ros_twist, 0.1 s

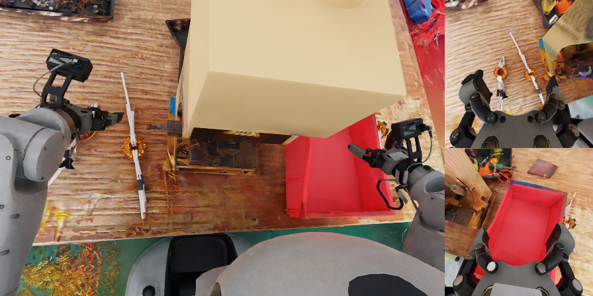R 348 -352 251, 78 19 -60, 24 -97 0, 121. L 418 332 245, 60 -22 -77, -29 -96 5, 115. Camera 151 196 880, 26 -22 -94, -6 -97 22

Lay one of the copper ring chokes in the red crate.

right_twist: {linear: {x: 0.000, y: 0.000, z: 0.000}, angular: {x: 0.00, y: 0.00, z: 0.00}}
right_gripper: {position: 0.121}
left_twist: {linear: {x: -0.033, y: -0.011, z: -0.139}, angular: {x: 0.02, y: 0.27, z: -0.03}}
left_gripper: {position: 0.115}
